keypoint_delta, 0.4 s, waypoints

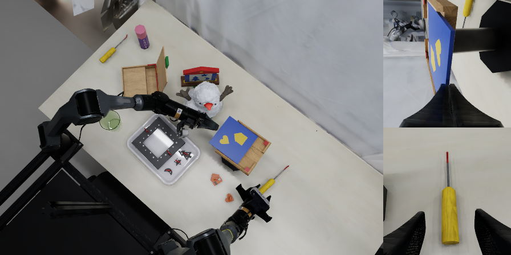R 270 1210 44, 61 58 54, 66 1 -75, 50. L 84 1116 279, 91 26 -34, -22 97 14, 0. Camera 1273, 0 97 24, 100 0 0

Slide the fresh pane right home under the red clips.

R500500500503500496497500503 L512499491499503500499503500
